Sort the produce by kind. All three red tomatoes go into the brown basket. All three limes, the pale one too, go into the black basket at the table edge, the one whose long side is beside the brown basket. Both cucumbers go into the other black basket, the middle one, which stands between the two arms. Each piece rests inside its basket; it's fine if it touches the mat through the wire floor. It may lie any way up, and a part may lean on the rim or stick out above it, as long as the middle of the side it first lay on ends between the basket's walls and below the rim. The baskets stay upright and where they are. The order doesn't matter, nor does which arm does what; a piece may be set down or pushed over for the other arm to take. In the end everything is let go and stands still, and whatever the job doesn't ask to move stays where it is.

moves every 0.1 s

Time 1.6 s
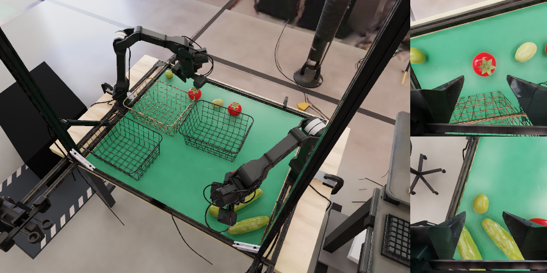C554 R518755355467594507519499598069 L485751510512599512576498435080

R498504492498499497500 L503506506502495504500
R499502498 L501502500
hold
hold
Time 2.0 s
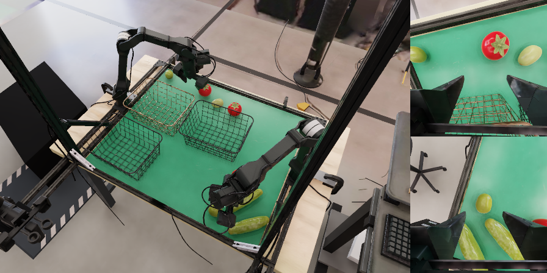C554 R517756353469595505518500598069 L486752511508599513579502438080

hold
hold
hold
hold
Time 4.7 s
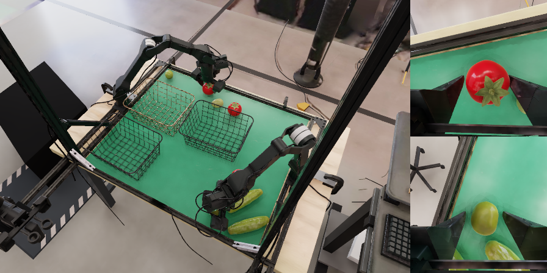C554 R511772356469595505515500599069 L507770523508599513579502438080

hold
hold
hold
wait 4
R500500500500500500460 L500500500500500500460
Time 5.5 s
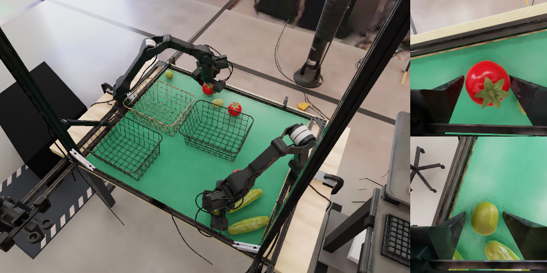C554 R511772356469595505515500599063 L507770523508599513579502438074

R499499500500500500460 L500500499500500500460
R500500500500500500460 L500500500500500500460
R500500500500500500460 L500501500500500500460
R500500501500500500460 L500500500500500500460
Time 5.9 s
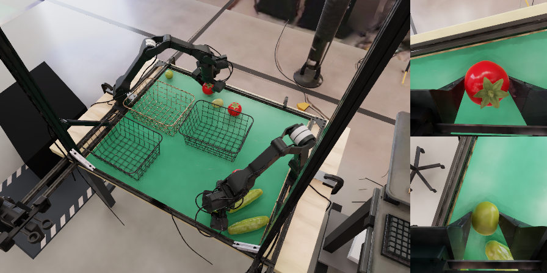C554 R511772356469595505515500599045 L507770523508599513579502438068

R500499500500500501460
R500494500 L498491499
R499489501 L497483498
R492480507 L486467489502501499490
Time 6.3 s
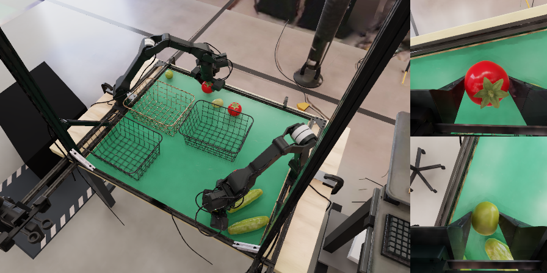C554 R511770355469595505515500599045 L506768523507599513579502438068

R486474514 L475456480503502498490
R475473525500501500490 L464453471503502497490
R467475532500502500490 L460454469503502496490
R462480538 L457456467504502496490
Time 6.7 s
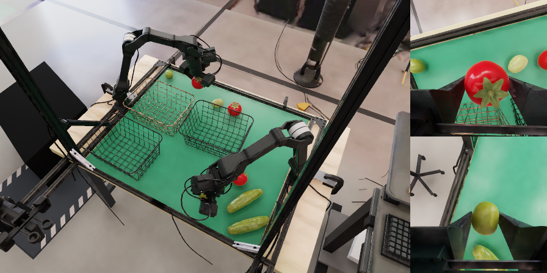C554 R500759366469595505517500599045 L492747511513598517576501435068

R460484539500502500490 L456457465504502496490
R459491540 L453468462504502496490
R458496540500502500490 L451478460505502496490
R458503540500503500490 L453501463505502497490
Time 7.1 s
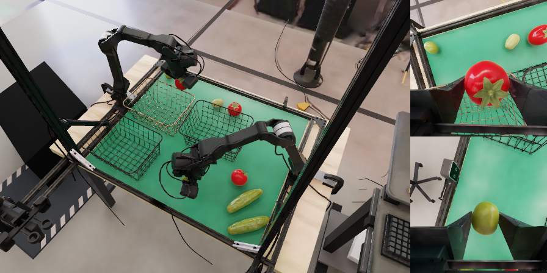C554 R485756380469595505519501598045 L476735497518596522574501433068

R459508540 L457519467504502496490
R462512536500502500490 L465543479504502496490
R466515533 L470557487504503496490
R475517524 L479557498504502497490
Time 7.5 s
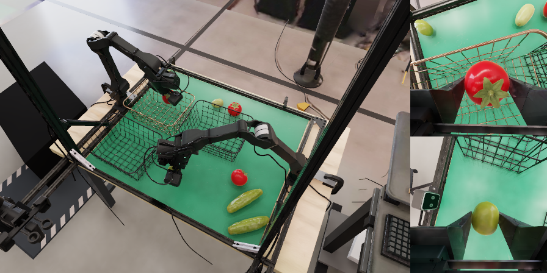C554 R468762396469595506522501598045 L459753487524593528571502430068

R482518517500501500490 L487549502503501497490
R490517509 L494537503
R494516504 L497528501
R498511502 L499517500
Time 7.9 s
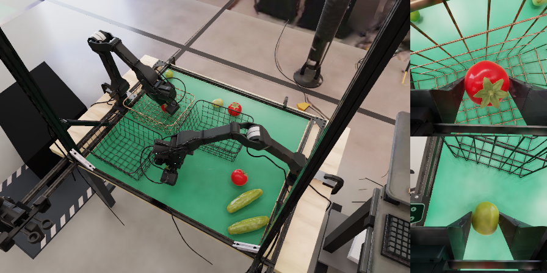C554 R465769399470595507523500597045 L457766488526592529571502430068

R500508501 L500511501
R500503500 L500505501
hold
hold
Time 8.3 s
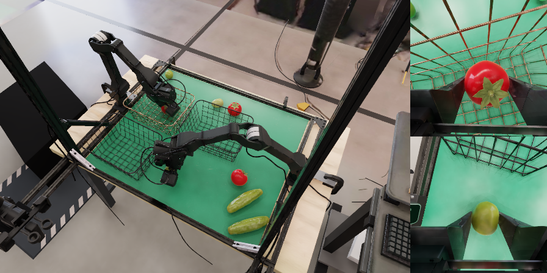C554 R465770399469595507523500597045 L457768488527592529571502430068

hold
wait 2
R500500500500500500535 L500500499500500500514
R500500500500500500535 L500500500500500500513
R502492500500500499531 L501491500500500500512
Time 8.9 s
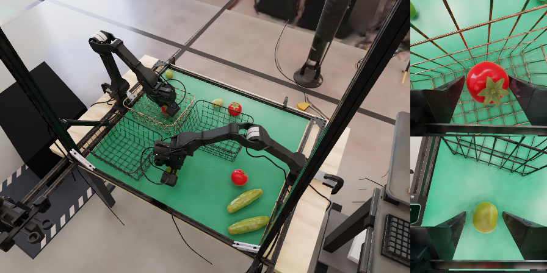C554 R465770399470595507523500597073 L457768488527592529571502430078

R503485499501499499511 L502483500
R517477496504492497500 L512465499499499501500
R531473493507485495500 L519451500499498503500
R549477490511477492500 L531443500498498504500
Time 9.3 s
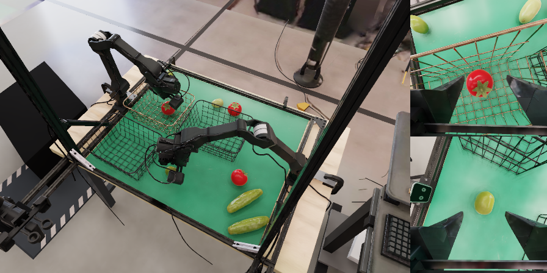C554 R473761397474596508508494599079 L463753488524593529573503431079

R560480488512472491500 L536444502498498505500
R566486488512470489500 L546456507496499504500
R567490489512469489500 L552469513494499503500
R567492489511469488500 L558494517493501503500
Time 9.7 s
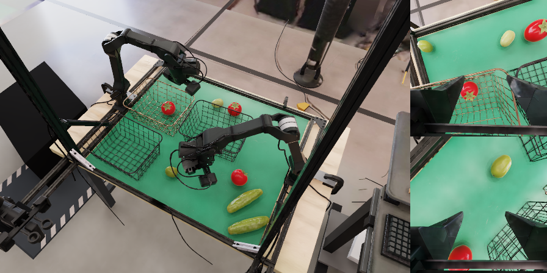C554 R499754392483597514465480591079 L482738492518595524573503432079

R567493488510469488500 L561510517494502503500
R567493489509469488500 L560526514495504504500
R567494489508468487500 L559531509495506504500
R559496491507472488500 L551532504496506505500
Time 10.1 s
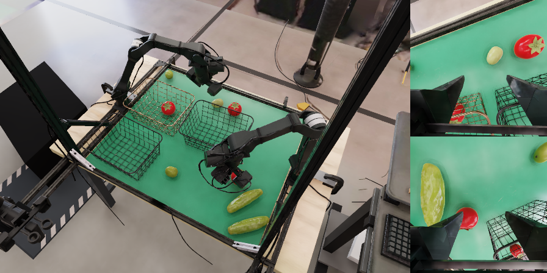C554 R526751387492598520426480565079 L505749497514598515569502428079

R550497493506476490500 L544528503496506504500
R533498496504485494500 L529519501498504503500
R521499498502490496500 L518512501498502502500
R509499499501495498500 L507505500
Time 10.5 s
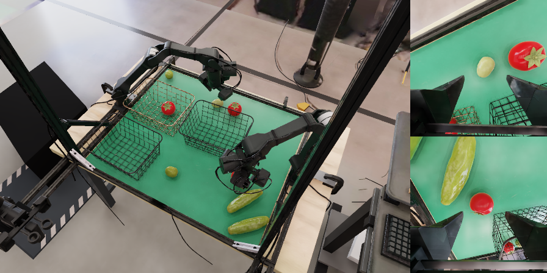C554 R538750386495597523413484548079 L516756498510599512566502425079

R503500499 L502502500
hold
hold
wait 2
R499508502 L503507502500497500493
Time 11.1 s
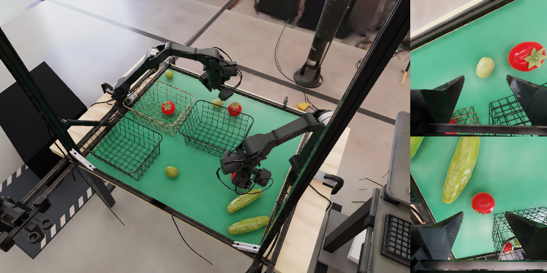C554 R538750385496597524413485546079 L516756498510599511566502425079

R499517505 L505515505499494500493
R498531509 L506526506499492500495
R498540511 L505533506499492501500
R499536510 L503530501500496500500
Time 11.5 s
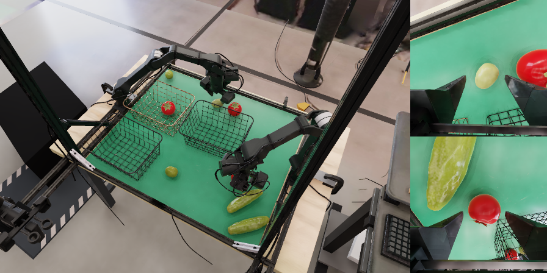C554 R538763389495597523413485547079 L518767500508599511573502431073

R498527508 L501525498502499499500
R498517505 L500516498
R500511503 L501510499
R499504501 L500504500
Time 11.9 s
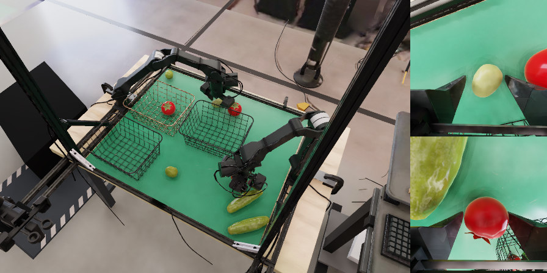C554 R538769391495597523413485547079 L518773499509599513572502431073

hold
hold
hold
hold
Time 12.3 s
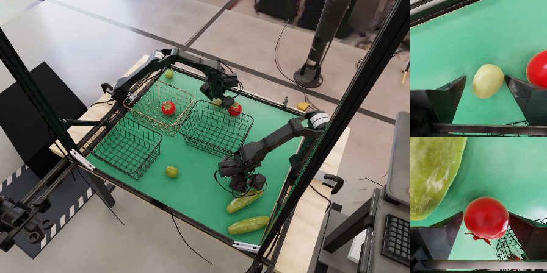C554 R538770391495597523413485547079 L518773499509599513572502431073

R500500500500500500460 L500500500500500500460
R499500500500500501460 L500500500500500500460
R500500500500500500460 L500500500500500501460
R500500500500500500460 L500500500500500500460
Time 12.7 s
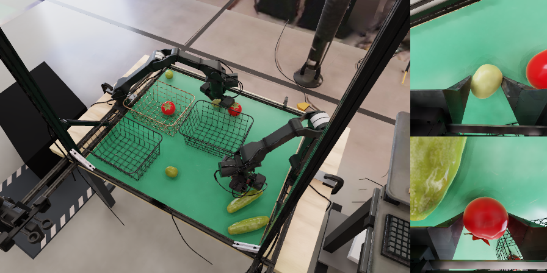C554 R538770391495597523413484546068 L518773499509599513572503431051

R500500500499500500460 L501499500500500500460
R500500500499501500460 L500501500500500500460
R500495499 L500491500
R499489498 L497484500
